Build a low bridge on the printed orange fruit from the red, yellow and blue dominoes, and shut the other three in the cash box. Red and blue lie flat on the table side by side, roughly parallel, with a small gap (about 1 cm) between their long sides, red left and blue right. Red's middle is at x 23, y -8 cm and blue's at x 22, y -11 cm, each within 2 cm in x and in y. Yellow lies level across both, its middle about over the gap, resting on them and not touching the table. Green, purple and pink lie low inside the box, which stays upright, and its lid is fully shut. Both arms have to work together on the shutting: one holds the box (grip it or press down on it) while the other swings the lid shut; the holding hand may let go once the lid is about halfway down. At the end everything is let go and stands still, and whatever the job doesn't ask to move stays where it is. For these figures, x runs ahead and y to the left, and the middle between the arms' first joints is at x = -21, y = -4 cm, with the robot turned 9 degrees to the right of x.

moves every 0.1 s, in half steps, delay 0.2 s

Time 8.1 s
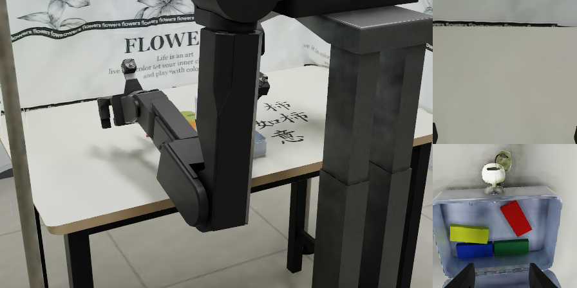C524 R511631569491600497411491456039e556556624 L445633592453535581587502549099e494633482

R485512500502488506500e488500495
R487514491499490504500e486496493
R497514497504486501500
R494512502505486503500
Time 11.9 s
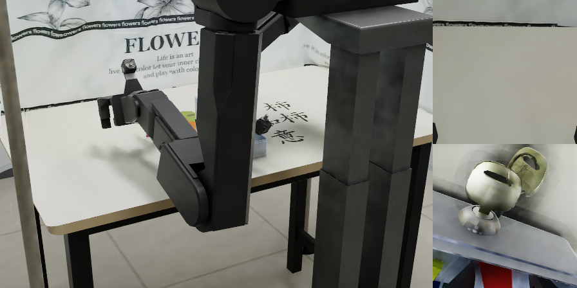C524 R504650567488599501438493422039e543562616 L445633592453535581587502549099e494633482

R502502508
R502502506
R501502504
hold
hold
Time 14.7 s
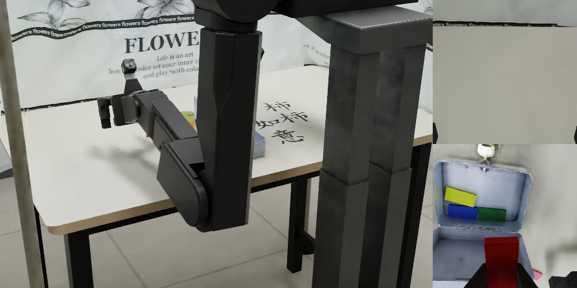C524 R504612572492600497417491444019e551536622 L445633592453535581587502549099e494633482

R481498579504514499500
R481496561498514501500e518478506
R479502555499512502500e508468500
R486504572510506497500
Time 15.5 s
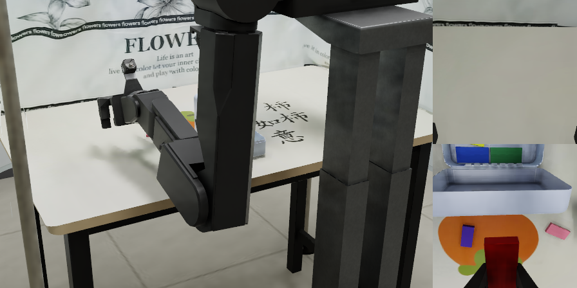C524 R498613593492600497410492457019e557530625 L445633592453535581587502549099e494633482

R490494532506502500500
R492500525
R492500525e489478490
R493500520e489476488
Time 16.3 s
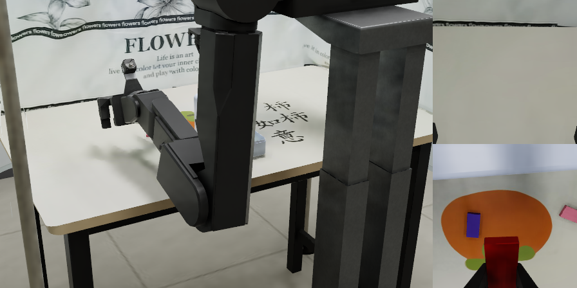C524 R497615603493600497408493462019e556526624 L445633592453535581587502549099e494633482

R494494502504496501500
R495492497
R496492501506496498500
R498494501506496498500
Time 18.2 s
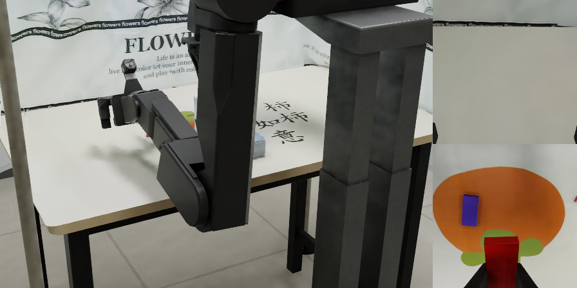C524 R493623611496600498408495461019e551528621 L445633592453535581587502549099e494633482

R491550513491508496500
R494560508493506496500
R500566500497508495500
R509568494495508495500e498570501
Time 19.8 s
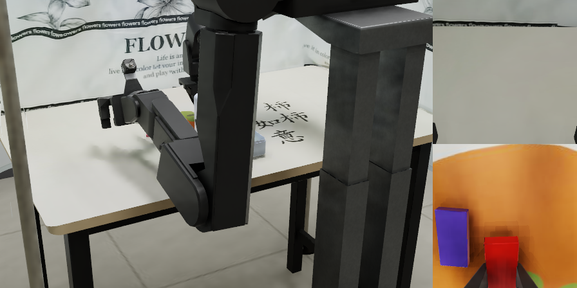C524 R492649618504600495406503467019e545553619 L445633592453535581587502549099e494633482

R498508492
R500508492
R500508492
R500508492
R500506494
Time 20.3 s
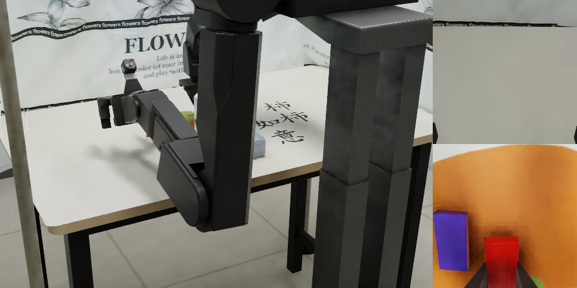C524 R492650617505600495405503468019e545554619 L445633592453535581587502549099e494633482

hold
hold
hold
hold
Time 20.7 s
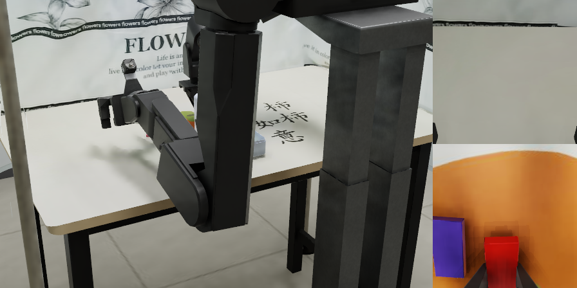C524 R492651617504600494405502468019e545555618 L445633592453535581587502549099e494633482

R502502499500500500517
R502502499500500500517
R502500499500500500511
hold
hold
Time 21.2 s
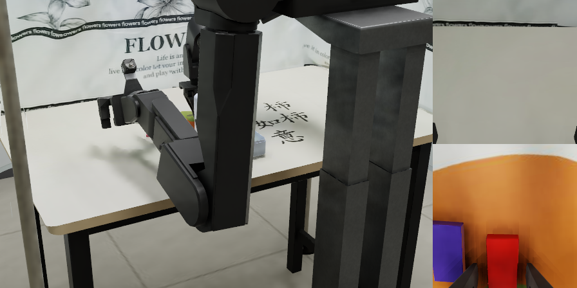C524 R492651616504600494405502468034e546555618 L445633592453535581587502549099e494633482

hold
R499484502
R499470502
R499462502500514500500
R499456504501530502500
R500474508501536504500
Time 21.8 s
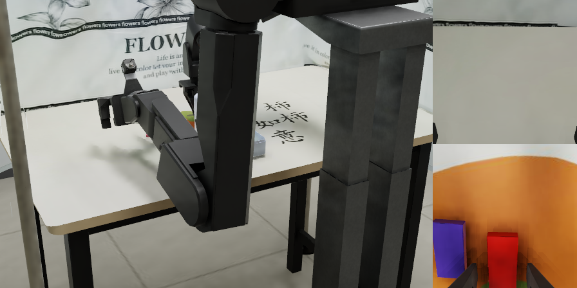C524 R492649616505600494405503470035e546555619 L445633592453535581587502549099e494633482

R505492505497536505500
R511510493492538502500
R512510499494542502500
R508506506495542503500
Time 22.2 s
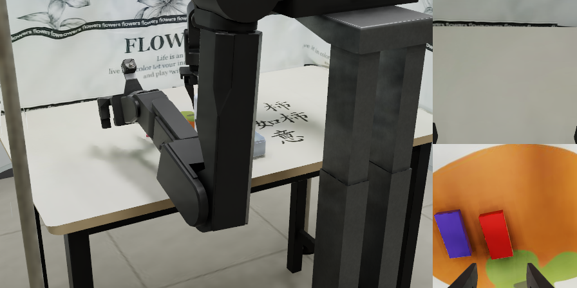C524 R491643616502600497400501493035e551559621 L445633592453535581587502549099e494633482

R507510502493542504500e534544504
R511510503492542502500e529520507
R523510531505538495500
R523510519498542499500
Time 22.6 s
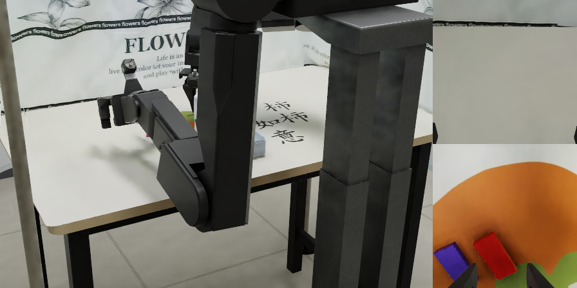C524 R491644613497600491402499518035e558571622 L445633592453535581587502549099e494633482

R523516510499540498500
R524512504498536499500e536508511
R520506499498534499500e536508511
R525506500501532498500
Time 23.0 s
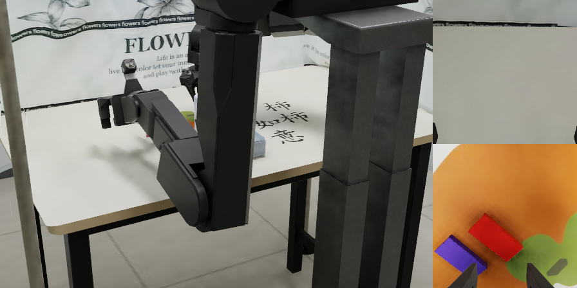C524 R493644618495600494414499550035e564574623 L445633592453535581587502549099e494633482

R523508492498532501500
R524508488496534501500
R518500491497534503500
R518496491497532503500e537504509
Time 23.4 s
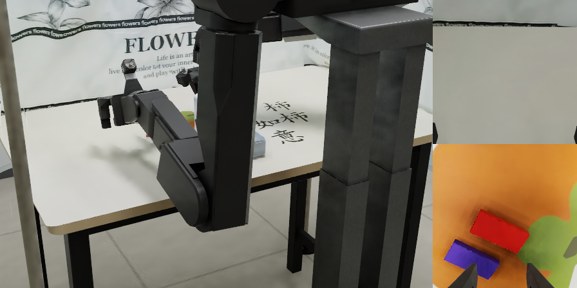C524 R496645618495600497430499572035e571577625 L445633592453535581587502549099e494633482

R520498491497534503500e536498509
R526502495500530500500
R523502492498530501500
R521512484494528502500
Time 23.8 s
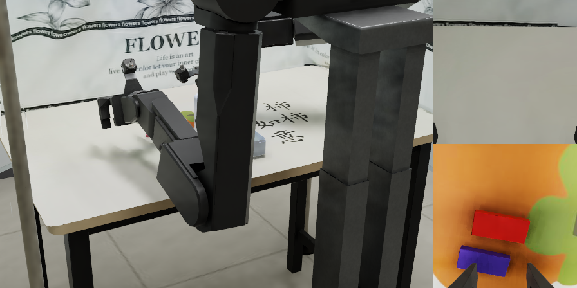C524 R497644618491600497451498587035e577579625 L445633592453535581587502549099e494633482

R517514485494524502500e521502503
R515510494496518501500e514488507
R515506500
R509498502
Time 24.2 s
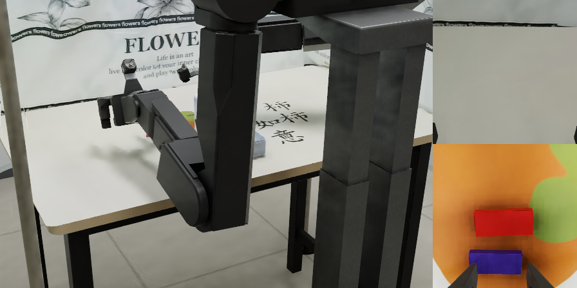C524 R499646617489599497472500596035e582582625 L445633592453535581587502549099e494633482

R507496502
R507496502
R507498504
R507498504
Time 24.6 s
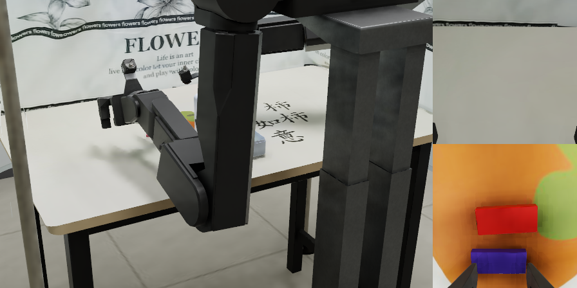C524 R500647616489599497474500597035e582582625 L445633592453535581587502549099e494633482

R505498505
hold
hold
hold
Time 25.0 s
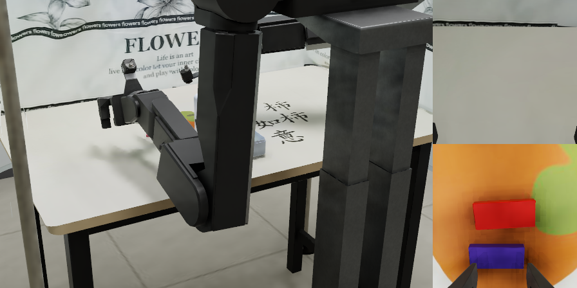C524 R501646617490599497474500597035e583581626 L445633592453535581587502549099e494633482

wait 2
R502510499500502500535
R503516497500502500535
R507522496499500498520
R509522496e497492503
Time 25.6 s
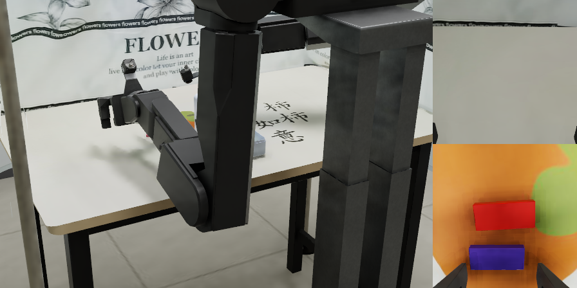C524 R501646617489599497474500597050e583581626 L445633592453535581587502549099e494633482

R510520497e495488505
R509516504
R501510510
R501518504
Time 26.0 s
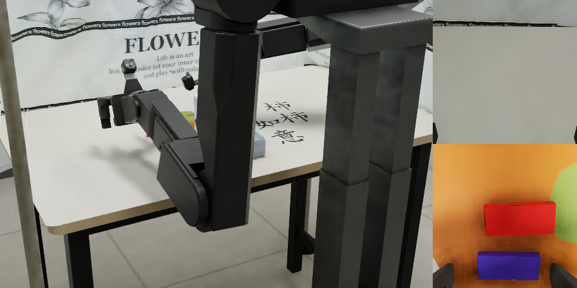C524 R502650615490599496473501596069e582580626 L445633592453535581587502549099e494633482

R501516504
R501512504
R500510500
R500510500
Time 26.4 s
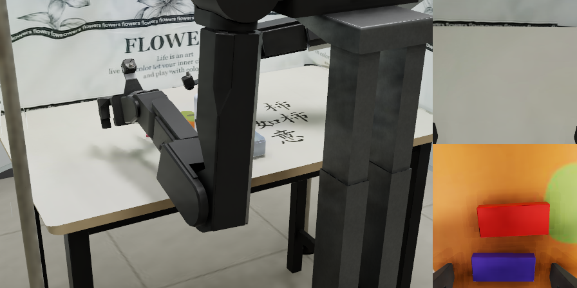C524 R502650616489599497474500597069e582580626 L445633592453535581587502549099e494633482

R500510500
R500510500
R499506498
R499506498
R501506496
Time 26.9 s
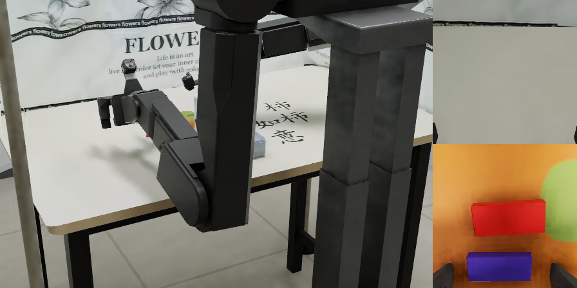C524 R502651616489599497475500597069e582580626 L445633592453535581587502549099e494633482

R499504498
hold
hold
hold
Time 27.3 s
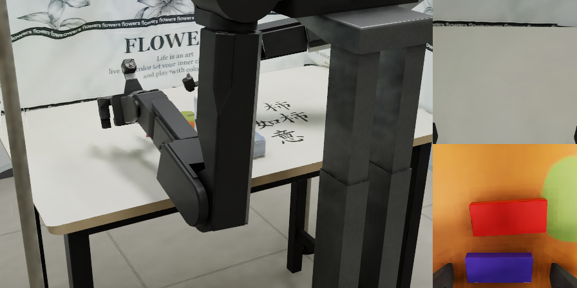C524 R503652617490599497475500597069e582580626 L445633592453535581587502549099e494633482

hold
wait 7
R500500500501500502495
R500500500501500502495
R501500498500500500491
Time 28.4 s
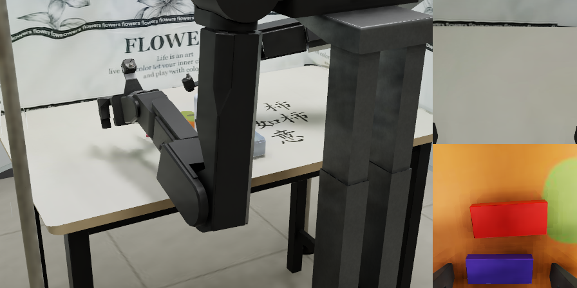C524 R502652616490599497475500597068e582580626 L445633592453535581587502549099e494633482

R501500498500500500491
R501500498500500500491
R501500498500500500491
R502500499500500500491
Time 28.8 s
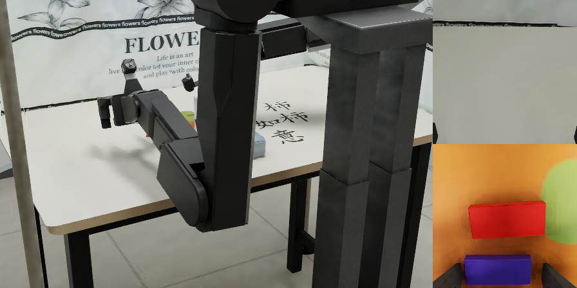C524 R502652617489599498475500597055e582580626 L445633592453535581587502549099e494633482

R502500501500500500491
R502500501500500500494
hold
hold
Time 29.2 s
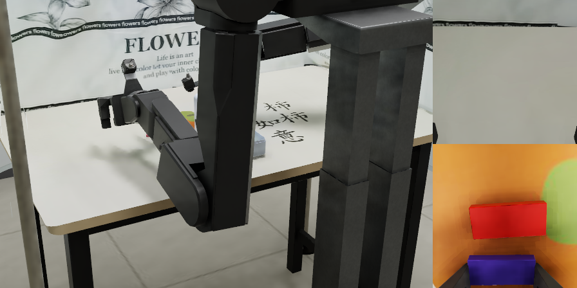C524 R502652616489599497475500597044e582580626 L445633592453535581587502549099e494633482

hold
R500490500
R500478500
R497440495500490500500
R496408493500478500500
R489374499505470505500e498408532
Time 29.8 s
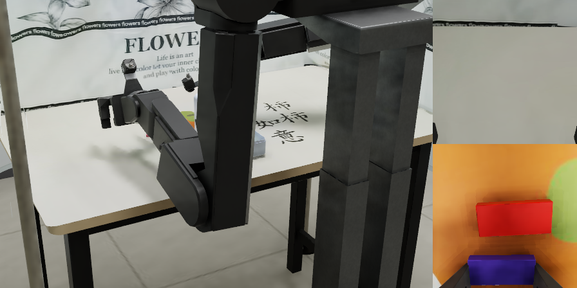C524 R503650615492600497473501596043e582579626 L445633592453535581587502549099e494633482

R494366500505468505500e496392532
R505382488506462500500
R510404477504464501500
R513424463502464499500
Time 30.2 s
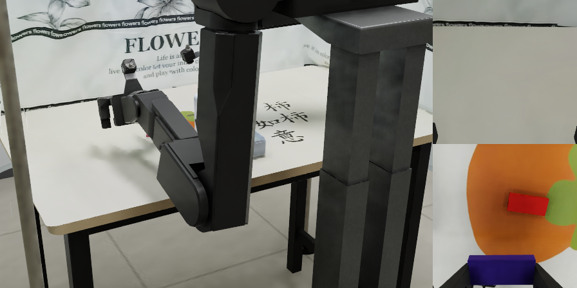C524 R502631612492600496455500589043e581567630 L445633592453535581587502549099e494633482

R513430462502462499500e486408508
R507448473502472501500e481406505
R507466488508482500500
R508488481500488500500
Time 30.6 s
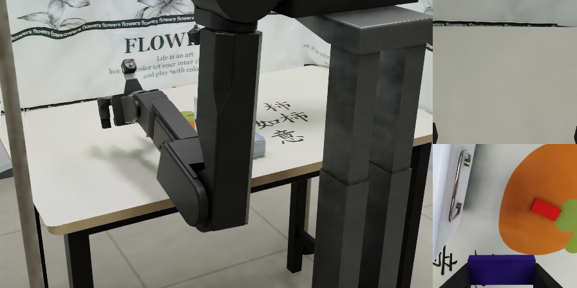C524 R504617603494600493433501574043e579554633 L445633592453535581587502549099e494633482

R508494477498488499500e484458496
R503490481499490498500e480446495
R502480491506488498500
R497480480501488502500
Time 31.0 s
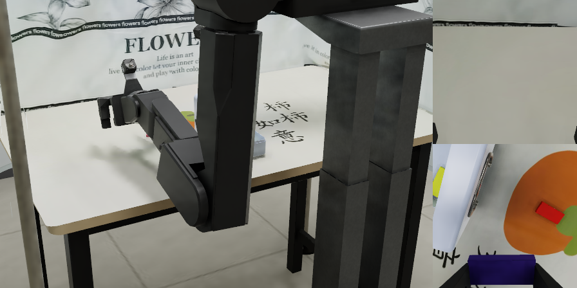C524 R506614601494600494426500567043e578545633 L445633592453535581587502549099e494633482

R501490481500490500500e484468494
R497492488e484470494
R497486497
R497490495
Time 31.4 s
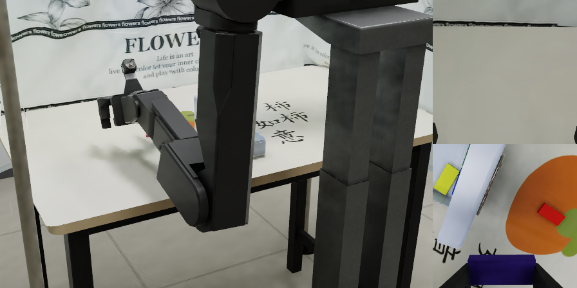C524 R507612599494600495422499562043e576539632 L445633592453535581587502549099e494633482

R497492495
R497492495
R495492497
R497494497
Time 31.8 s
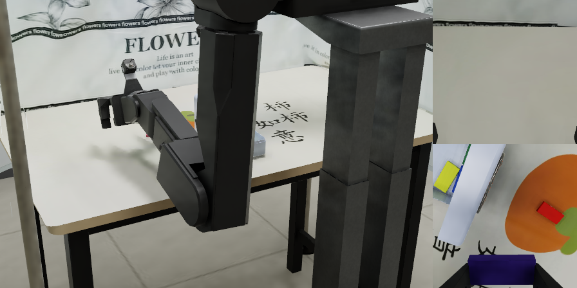C524 R506611599495600495422499562043e575538632 L445633592453535581587502549099e494633482

hold
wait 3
R506502482499488498495
R511502462499474498506
R514504449500466500500
